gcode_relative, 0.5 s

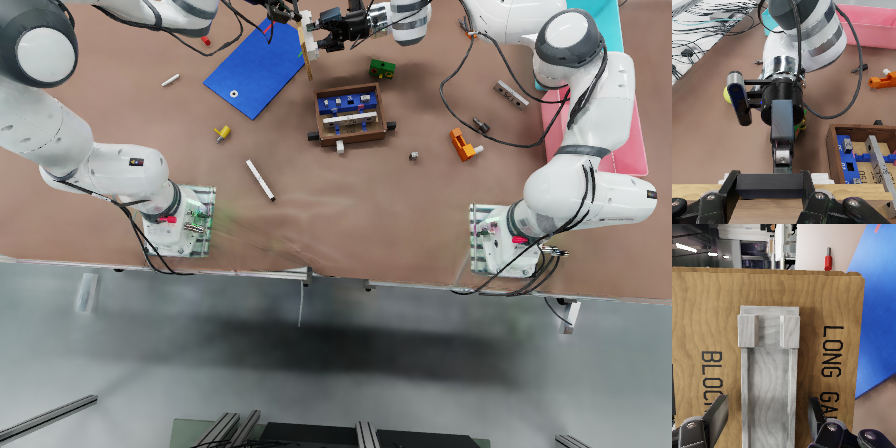R 516 125 173, -25 96 -9, 2 -9 -100, 65. L 518 160 270, 19 -74 -65, -97 -25 0, 51. Camera -246 9 1035, 22 1 -98, 6 -100 0

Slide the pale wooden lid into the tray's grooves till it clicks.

T1 G91 G1 X0.4 Y-0.2 Z0.3 A0.0 B0.0 C0.0 S64.2
T2 G91 G1 X0.0 Y0.0 Z0.0 A0.0 B-0.1 C0.1 S10.9
